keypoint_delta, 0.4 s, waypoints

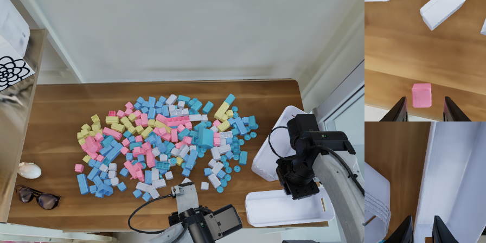R 271 763 143, 1 99 -14, 24 -14 -96, 20. L 6 819 74, -10 94 32, 97 2 24, 33. Camera 865, -1 92 40, 100 1 0

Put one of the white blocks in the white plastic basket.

R444496498484500503530502519 L454462519518503486506504499
